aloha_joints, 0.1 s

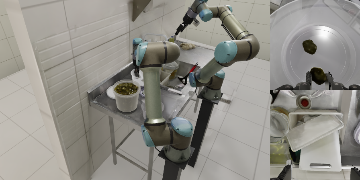R joints 45 -127 110 -96 -72 -41, 371 -396 418, 47 -2 -88, 1 100 -2, 88. L joints 42 -56 79 -115 -90 -72, 565 -103 95, 1 0 -100, -41 91 -1, 23. Camera -193 1052 951, 45 -67 -58, -83 -56 0
[0.732, -0.979, 1.386, -2.000, -1.573, -1.248, 0.26, 0.780, -2.216, 1.926, -1.669, -1.249, -0.711, 1.00]

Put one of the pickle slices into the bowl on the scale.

[0.732, -0.957, 1.403, -2.032, -1.572, -1.248, 0.34, 0.780, -2.216, 1.926, -1.669, -1.249, -0.711, 1.00]
